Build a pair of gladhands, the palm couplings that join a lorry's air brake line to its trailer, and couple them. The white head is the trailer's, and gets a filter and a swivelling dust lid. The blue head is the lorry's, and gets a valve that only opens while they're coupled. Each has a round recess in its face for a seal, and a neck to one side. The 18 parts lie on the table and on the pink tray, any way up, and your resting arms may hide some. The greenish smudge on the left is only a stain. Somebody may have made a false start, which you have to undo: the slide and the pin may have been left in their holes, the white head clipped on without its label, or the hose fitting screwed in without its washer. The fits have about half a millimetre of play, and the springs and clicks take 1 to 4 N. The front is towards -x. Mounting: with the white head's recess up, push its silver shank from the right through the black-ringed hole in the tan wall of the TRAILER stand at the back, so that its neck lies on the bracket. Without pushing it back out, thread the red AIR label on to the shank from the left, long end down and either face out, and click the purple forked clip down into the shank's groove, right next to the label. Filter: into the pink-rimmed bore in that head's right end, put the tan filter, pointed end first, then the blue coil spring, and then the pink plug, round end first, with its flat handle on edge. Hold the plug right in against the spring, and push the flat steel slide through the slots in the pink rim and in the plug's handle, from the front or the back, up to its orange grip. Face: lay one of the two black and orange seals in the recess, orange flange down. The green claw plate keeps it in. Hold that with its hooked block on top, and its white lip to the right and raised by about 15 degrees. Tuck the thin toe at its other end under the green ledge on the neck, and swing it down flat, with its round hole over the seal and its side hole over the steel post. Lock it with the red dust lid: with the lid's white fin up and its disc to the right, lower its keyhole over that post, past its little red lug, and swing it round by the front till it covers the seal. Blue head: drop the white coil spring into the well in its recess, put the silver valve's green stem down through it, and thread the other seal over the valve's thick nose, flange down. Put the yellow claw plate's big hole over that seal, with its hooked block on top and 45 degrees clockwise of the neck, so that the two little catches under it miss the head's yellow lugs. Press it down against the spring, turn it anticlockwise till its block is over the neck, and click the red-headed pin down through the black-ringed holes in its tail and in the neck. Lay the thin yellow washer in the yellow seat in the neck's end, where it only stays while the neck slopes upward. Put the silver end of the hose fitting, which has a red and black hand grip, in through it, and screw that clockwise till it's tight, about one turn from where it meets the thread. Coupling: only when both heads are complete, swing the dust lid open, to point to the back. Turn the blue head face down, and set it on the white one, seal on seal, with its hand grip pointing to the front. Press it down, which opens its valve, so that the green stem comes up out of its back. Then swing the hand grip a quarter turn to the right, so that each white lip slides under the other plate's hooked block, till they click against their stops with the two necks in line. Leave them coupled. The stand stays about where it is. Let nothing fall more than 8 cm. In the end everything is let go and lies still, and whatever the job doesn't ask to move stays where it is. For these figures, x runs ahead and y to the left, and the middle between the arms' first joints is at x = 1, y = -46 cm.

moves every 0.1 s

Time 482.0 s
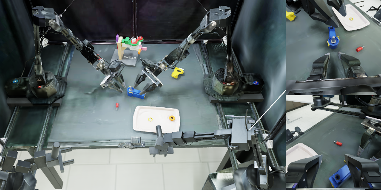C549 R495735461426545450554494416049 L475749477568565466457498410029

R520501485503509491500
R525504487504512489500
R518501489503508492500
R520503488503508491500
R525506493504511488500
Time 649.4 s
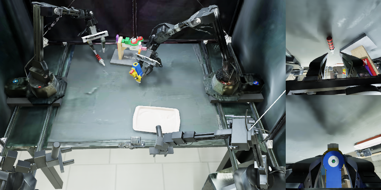C549 R496740490458562434427520565038 L437742543524587458591496542039

R503502492500497499490 L487504510495493501500
R504503492501497499490 L491505506497495500500
R504503492501497499490 L493505504498495499500
R503503491500497499490 L493504505498495500500
R504503491500496499490 L492505504497495500500
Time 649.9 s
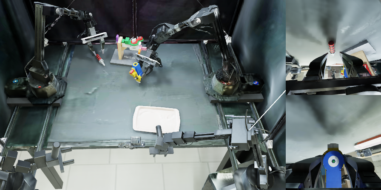C549 R496740491458562434427520565038 L436745544524586455589498546039

R504502491500496499490 L492505503497495500500
R503502492500497499490 L492503503498496500500
R503503492501497499490 L492500504499496500500
R502502492501497499490 L492498503499497500500
R503503492500497499490 L492498503499497499500
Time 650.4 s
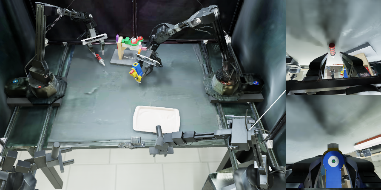C549 R496740490459562434427520565038 L436747544525585454588500547039

R503502491500497500490 L493497503499497499500
R503502491500497500490 L493497503500497500500
R503503491500497499490 L492497503
R503503492501497499490 L492497503
R504503492501496499490 L493496502
